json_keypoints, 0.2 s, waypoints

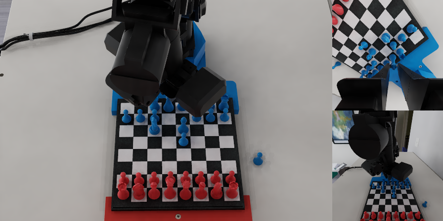R 116 -14 61, -7 10 -99, -73 -69 -2, 15. Camera 582 -33 659, -58 2 -81, 3 100 0
{"arm": {"points": [124.5, -25.8, 180.0, 128.6, -1.5, 61.2, 103.2, -25.5, 60.6]}}

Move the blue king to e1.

{"arm": {"points": [123.9, -26.1, 179.7, 128.6, -1.5, 61.0, 103.5, -25.1, 60.2]}}
